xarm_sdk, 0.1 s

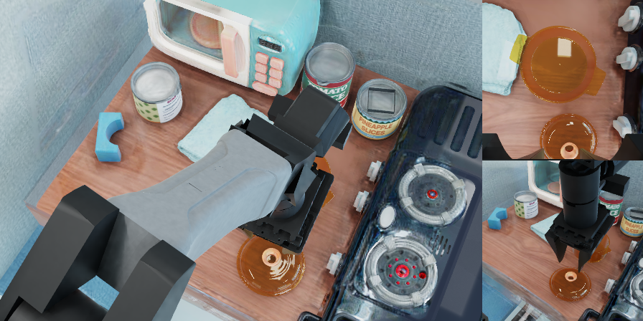R 256 -38 53, 23 1 -97, 3 -100 0, 43. Camera -15 -140 858, 39 20 -90, 46 -89 0
arm.set_servo_cartesian([255.6, -37.7, 53.0, 179.9, -13.6, 1.9])
arm.set_gripper_position(492)

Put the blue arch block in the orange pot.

arm.set_servo_cartesian([258.2, 4.4, 70.4, 180.8, -16.2, 5.0])
arm.set_gripper_position(485)
